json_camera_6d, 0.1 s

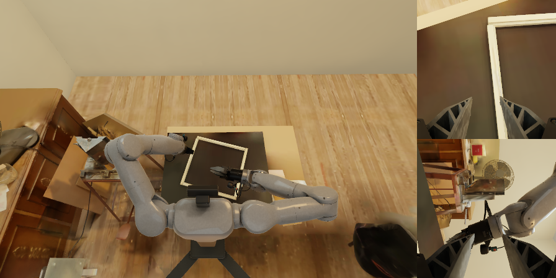R 20 160 1161, -97 -22 12, 0 -48 -88, 32. L -142 77 1366, 12 19 97, 94 30 -18, 32. Camera 1392, -1 -48 -88
{"right": {"position": [0.020, 0.160, 1.161], "rotation": [-0.252, 0.848, -0.467, -0.002, -0.483, -0.876], "gripper": 0.032}, "left": {"position": [-0.142, 0.077, 1.366], "rotation": [0.324, -0.936, 0.138, 0.938, 0.298, -0.177], "gripper": 0.032}}

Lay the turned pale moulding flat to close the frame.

{"right": {"position": [0.020, 0.160, 1.161], "rotation": [-0.252, 0.848, -0.467, -0.001, -0.483, -0.876], "gripper": 0.033}, "left": {"position": [-0.168, 0.053, 1.356], "rotation": [0.381, -0.924, 0.047, 0.908, 0.364, -0.207], "gripper": 0.033}}
